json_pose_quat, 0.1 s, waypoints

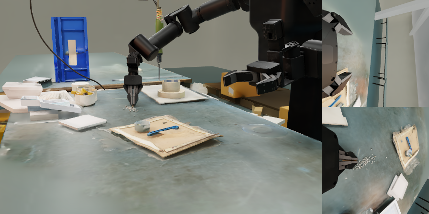R 513 -280 19, 18 55 -82, 95 -31 0, 4. L 429 400 201, 95 19 -25, 19 -98 1, 107. Camera 860 1074 346, -32 -91 -24, -94 33 0
{"right": {"position": [0.513, -0.280, 0.019], "rotation": [0.177, -0.771, -0.562, -0.243], "gripper": 0.004}, "left": {"position": [0.429, 0.400, 0.201], "rotation": [0.056, -0.787, -0.080, -0.610], "gripper": 0.107}}

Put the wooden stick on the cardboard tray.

{"right": {"position": [0.512, -0.279, 0.046], "rotation": [0.178, -0.769, -0.563, -0.244], "gripper": 0.000}, "left": {"rotation": [0.054, -0.785, -0.073, -0.613]}}
